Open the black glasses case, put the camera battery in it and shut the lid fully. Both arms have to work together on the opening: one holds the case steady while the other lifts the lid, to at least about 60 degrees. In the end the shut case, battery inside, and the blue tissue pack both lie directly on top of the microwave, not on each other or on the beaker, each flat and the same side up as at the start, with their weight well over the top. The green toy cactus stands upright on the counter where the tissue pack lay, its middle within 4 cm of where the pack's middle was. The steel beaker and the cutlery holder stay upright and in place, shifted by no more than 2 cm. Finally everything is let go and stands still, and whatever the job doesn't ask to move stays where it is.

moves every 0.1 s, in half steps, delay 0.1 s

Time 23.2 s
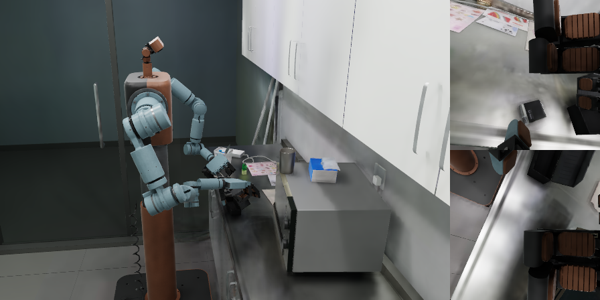C519 R514713681495599489400494494132e454660592 L502725756545585527569486429081e464635806

L514530512510516487494
L513548510508512489495
L501552504505506495500
L498546500
L501530492500500500473
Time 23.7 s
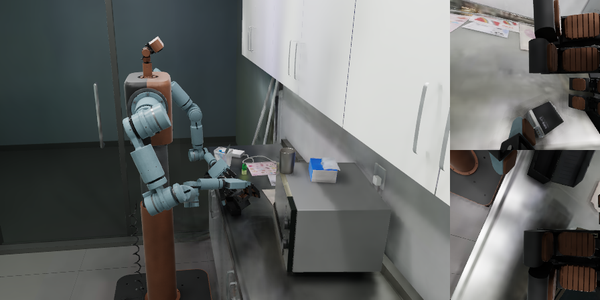C519 R514713681495599489400494494132e454660592 L504735757554580527561486422072e458643805

L506514487500500500472
L505506491500500500483
L503504492500500500488
L503504496
hold
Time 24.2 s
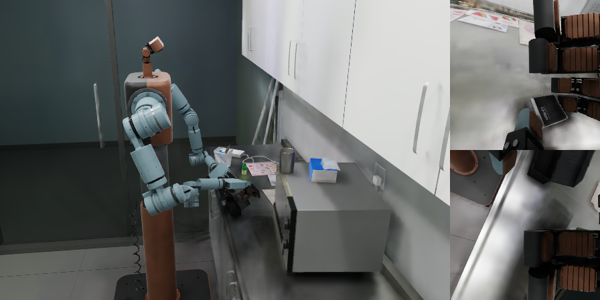C519 R514713681495599489400494494132e454660592 L505737755554580527561486422032e455646804

L500478502
L500456502
L504444501
L502446500
L504470501
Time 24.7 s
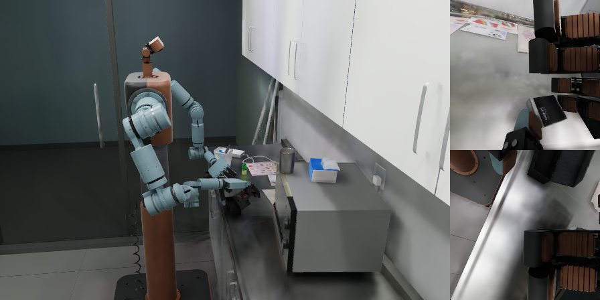C519 R514713681495599489400494494132e454660592 L505727755554580527560486422033e463637804

L502492500
hold
hold
L498492482506504503500
L497484465514508504500
L500476427520512505500
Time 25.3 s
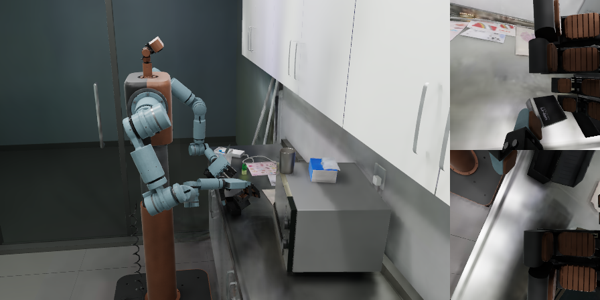C519 R514713681495599489400494494132e454660592 L504725750553579531557494418033e466629798

L504472394523516507500
L517478377518514504500
L529492377512510502500
L527502409506506501500
L521506438
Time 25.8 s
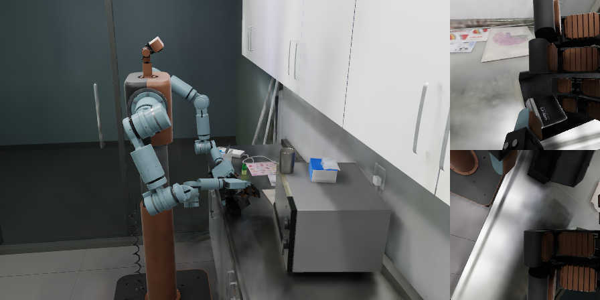C519 R514713681495599489400494494132e454660592 L510722722553577536550506414033e469622784

L508506471
L503500496
hold
hold
hold
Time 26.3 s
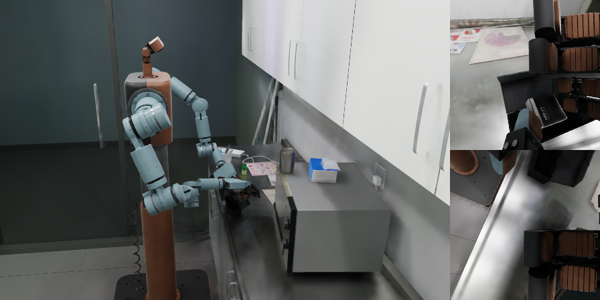C519 R514713681495599489400494494132e454660592 L510723721553577536550507414033e467625782

hold
L497510504
L493520505
L493528505
L495530503
L496526501
L498524500
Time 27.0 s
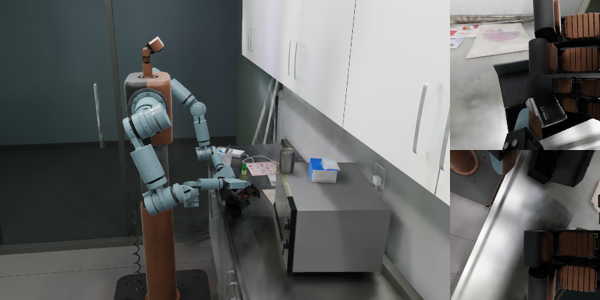C519 R514713681495599489400494494132e454660592 L509729721553577536550506414033e464630782

L498512502500498500514
L495504505500498500515
L497500506500500500516
L499498504500500500511
L496478501500500500506
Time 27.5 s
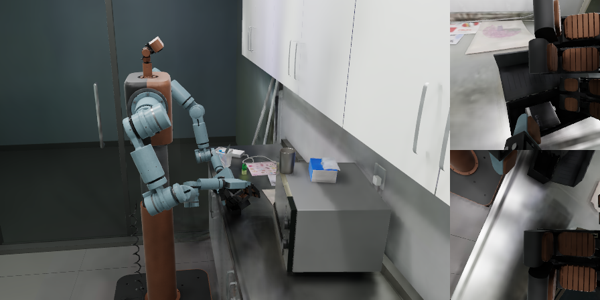C519 R514713681495599489400494494132e454660592 L508731722553577536550506414052e464631783

L490462499
R502504516 L480466515491486509513
R502508531 L469476534482474516512
R502514561500496500500 L452494556472462524526
R502520587 L444504569465450532523
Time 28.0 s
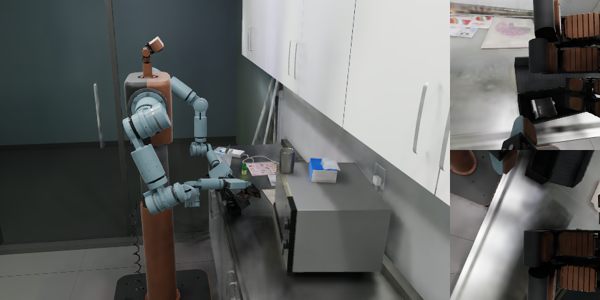C519 R515715686495599489400495494132e454661599 L502723728538586533565501424077e468626789

R491526594 L437508574463448535531
R479534592500498498500 L439508578463446533523
R479530564 L444514571470452530526
R483520538 L449518562472460526518
R490508517 L470528540484478514509
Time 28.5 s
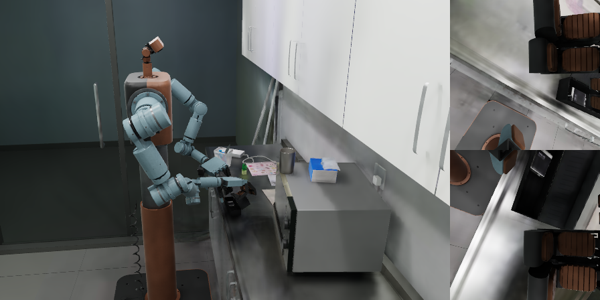C519 R511722706496599489400495492132e454662617 L487726747499599511591505460123e465634803

R497502504 L485540522495492505500
L495524507
L498508502
hold
hold
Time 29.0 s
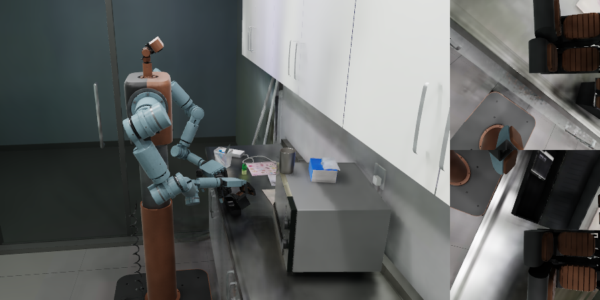C519 R511723706496599489400495492132e453662619 L485731750496600509593507464125e461640806

hold
R492500499 L502510498
R484500498 L505520495
R480500497 L503514496
R480500497500498502500
R473496494
R467488493
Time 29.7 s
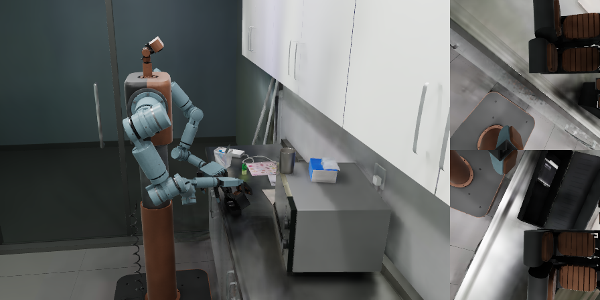C519 R505722706496599489401495491133e451663617 L486733750496600508593506463127e460642806

R457486492
R451484489
R449494487 L494488515
R447504487 L488478529
R449514489 L489470563502498500500
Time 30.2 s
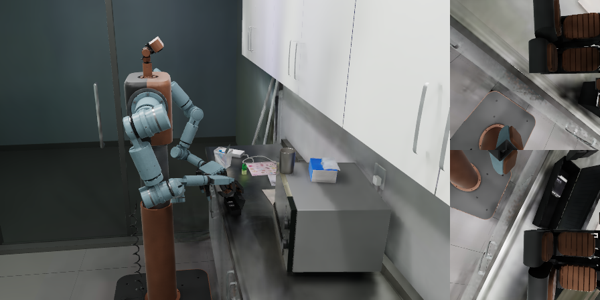C519 R492719702496599489400495491134e444665613 L484730754496600508593507464127e461638810

R449524491 L491464594
R458520494 L516468601508486501494
R466516497 L544474605514474502494
R492488497 L562478595516468500492
R513462496 L573480589520466501494
